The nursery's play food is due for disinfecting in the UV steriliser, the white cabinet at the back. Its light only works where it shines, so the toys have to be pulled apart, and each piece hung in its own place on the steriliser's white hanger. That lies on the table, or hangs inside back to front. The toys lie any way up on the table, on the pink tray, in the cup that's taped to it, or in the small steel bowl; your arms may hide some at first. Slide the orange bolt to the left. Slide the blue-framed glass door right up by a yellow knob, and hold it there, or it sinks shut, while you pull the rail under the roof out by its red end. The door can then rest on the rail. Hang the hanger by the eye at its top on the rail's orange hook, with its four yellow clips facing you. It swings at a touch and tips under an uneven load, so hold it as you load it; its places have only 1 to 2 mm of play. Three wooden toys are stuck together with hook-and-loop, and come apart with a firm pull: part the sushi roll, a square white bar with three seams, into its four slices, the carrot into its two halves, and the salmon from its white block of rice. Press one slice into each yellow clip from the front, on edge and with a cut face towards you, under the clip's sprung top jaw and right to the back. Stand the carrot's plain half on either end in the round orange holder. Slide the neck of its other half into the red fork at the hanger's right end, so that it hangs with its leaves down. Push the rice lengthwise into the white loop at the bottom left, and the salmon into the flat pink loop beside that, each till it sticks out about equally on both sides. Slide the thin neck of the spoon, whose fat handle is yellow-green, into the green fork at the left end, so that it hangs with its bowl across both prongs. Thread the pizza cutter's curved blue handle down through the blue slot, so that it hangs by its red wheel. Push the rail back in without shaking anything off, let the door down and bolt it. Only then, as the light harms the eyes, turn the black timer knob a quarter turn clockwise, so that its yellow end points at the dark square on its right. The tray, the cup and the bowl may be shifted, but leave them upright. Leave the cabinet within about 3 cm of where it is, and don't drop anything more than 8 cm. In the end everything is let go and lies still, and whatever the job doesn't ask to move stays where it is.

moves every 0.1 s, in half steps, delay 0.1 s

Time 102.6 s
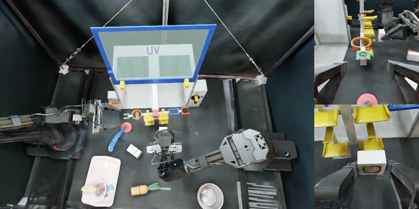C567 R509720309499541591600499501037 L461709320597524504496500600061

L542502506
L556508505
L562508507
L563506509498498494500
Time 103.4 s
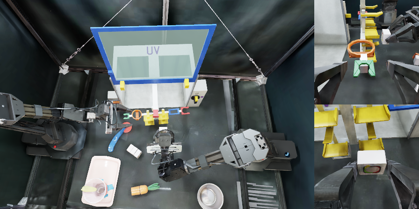C567 R509720309499541591600499501037 L474714321597525504495500600061

L534490504
L524490505
L520488507
L520488507
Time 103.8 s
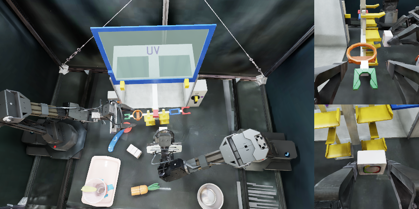C567 R509720309499541591600499501037 L478715321597525504495501600061

L518488505
L512486509
L509486516
L507486516502500494500
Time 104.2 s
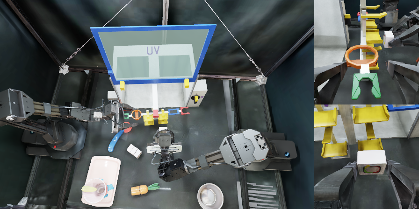C567 R509720309499541591600499501037 L480715322597525504496500600061

L505486518
L505488512
L504486508
L504486506
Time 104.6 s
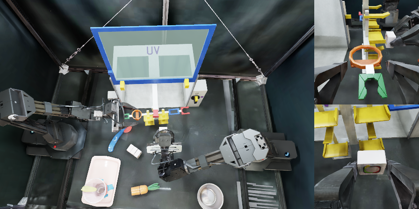C567 R509720309499541591600499501037 L480715323597525504496500600061

L506486506
L504488506500500496460
L504486508500500496460
L504486508500498496460
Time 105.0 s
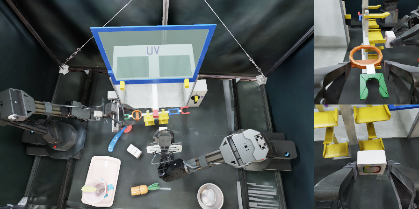C567 R509720309499541591600499501037 L480715323597525503497500600046

L504486510500498496460
L504488508500498496460
L504486508500498494460
L504486508
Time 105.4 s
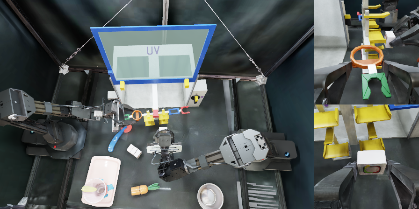C567 R509720309499541591600499501037 L480715323597525503497500600046

L504486508
L504486508
L504486508
L504486508
L504486508
L504486508
L504488508
L502486508
L504486506
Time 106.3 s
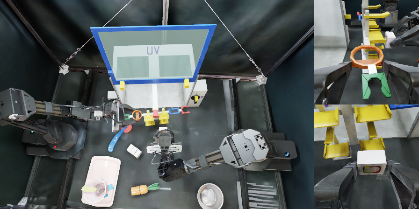C567 R509720309499541591600499502037 L480715323597524503497501600046

L502486508
L502486508
L504486506
L504486506
L502488506
L504486506
L502486506
L504486506
L504486506
L502488506
L504486506
L504486506
L502486506
L502486508
L504486506
L502486506
L502486506
R502502502500498500490 L502488506
R504500504498494500490 L504486506
R510502508498488498490 L502486508
R513498511496484498490 L502486508
R513492511496484498490 L502486506
R511492514498486498490 L504486506
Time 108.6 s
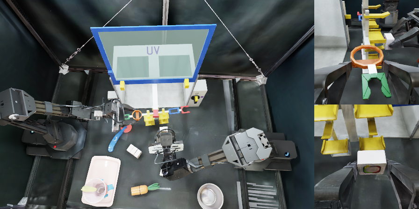C567 R510721310492542590599497510037 L480715323597525503497501600046

R509492518498492498490 L502486508
R505490518 L502490506
R503492518 L504486506
R503492514 L504486506
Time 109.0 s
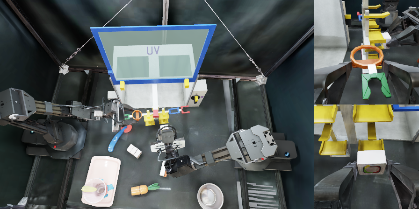C567 R510721312490543590599496513037 L480715323597524503497501600046

R502492510 L504486506
R502492506 L504486506
R504492504 L502488506
R504490504 L504486506
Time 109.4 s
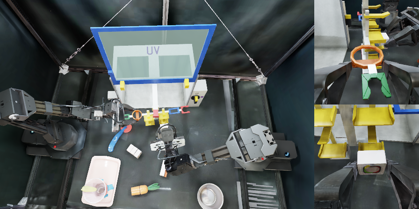C567 R510721313490543590599496513037 L480715323597525503497501600046

R504492504 L502486508
R504490504 L504486506
R504490504 L502488506
R504490504 L504486506
R504492504 L504486506
R504492504 L504486506
R502494502 L504486506
R500496502 L502488506
R502498502 L504488506
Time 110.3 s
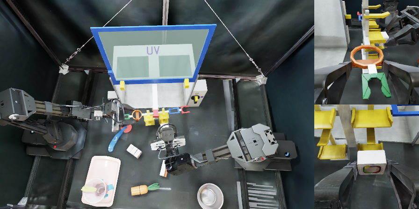C567 R510721313490543590599496513037 L480715323597524503496501600046

L502488504
R500496500 L504488504
L504486504
L504488504
L504488504
L504488504
L502490502
L504488504
L504488504
L504488504
L502490502
L502488502
L502488502
L502490502
L504488504
R502498500502502500490 L504488504
R504498500 L502490504
R504496502 L502488502
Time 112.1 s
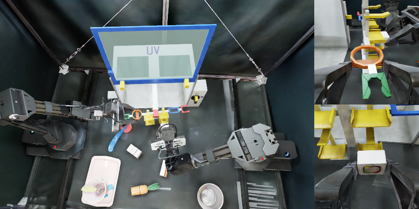C567 R511720314490543590599496513037 L480715323597524504496501600046

R502496500 L502488502
L504490502
R500498500 L502490502
R498500500 L504488502
R498500504 L504488502
R496500508 L502488502
R497502516 L504488502
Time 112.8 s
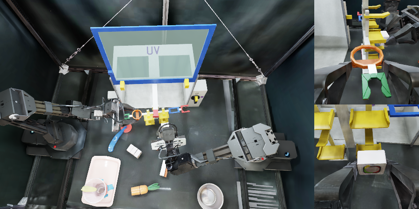C567 R511720314490543590599496513037 L480715323597524504496501600046

R497502518 L502490502
R497502520 L502490500
R497500520500502498490 L504488498502502496490
R499500524 L504490494502504498490
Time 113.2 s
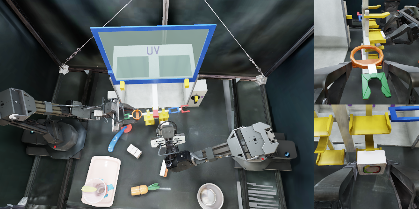C567 R511720317491543590599496512037 L480714324597524504496501600046

R499500528500504500490 L506490490502506498490
R500498534 L505490486502508496490
R500498534 L505490486502508496490
R498496538 L503492484502508498490
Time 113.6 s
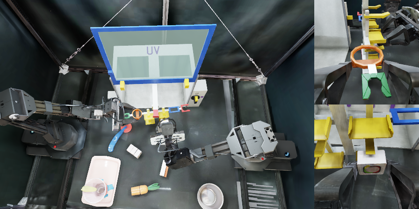C567 R510720320491543590599496512037 L480714324597524504496500600046

R500498540502504500490 L505492482502508498490
R502498538 L505492480502508498490
R504498536 L503494480502508498490
R506500532500506498490 L505494480502510498490
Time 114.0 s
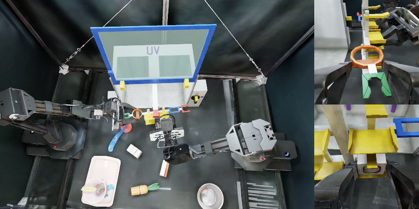C567 R510720324491543590599496512037 L480714324597524503497500600046

R505500530502506498490 L503494476502510498490
R507500528502506498490 L505494474502512498490
R507498530502508498490 L505494472502512498490
R507500530500508500490 L505496472502510498490
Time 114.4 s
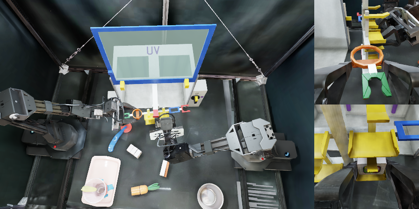C567 R510720325491543590599495512037 L480714324597524502498501600046

R507500528500508500490 L505494474502510498490
R505500522500506500490 L505494478502508498490
R505500516 L503494482502506498490
R502502510500504500490 L503496486502504498490
R502502504500502498490 L502494490502500498490
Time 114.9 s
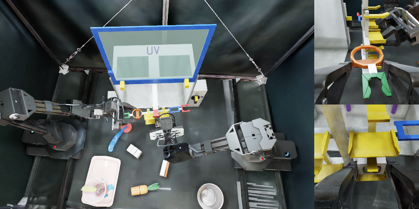C567 R510720325491543590599495512037 L480714324597523503497501600046

R500502500 L502496494502498498490
R500506498 L500496496
R498504496498500500490 L498496496
R496504494 L498498498
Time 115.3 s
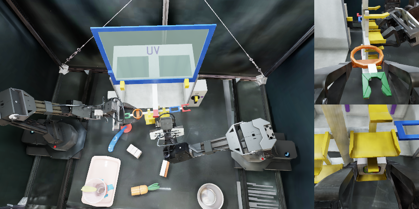C567 R510720325492542590599495511037 L481713324597523504496500600046

R496504494
R498504496 L498498496
R498506496 L500496498
R498504496 L498498498
R498504496 L498496496
R498504498 L498496496
R498504496
R498504498
R498502498 L498498496
R498504498
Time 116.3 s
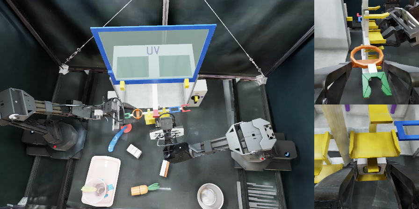C567 R510720325492543590599495511037 L481714324597523504496500600046

hold
hold
L498496500
L498496498
hold
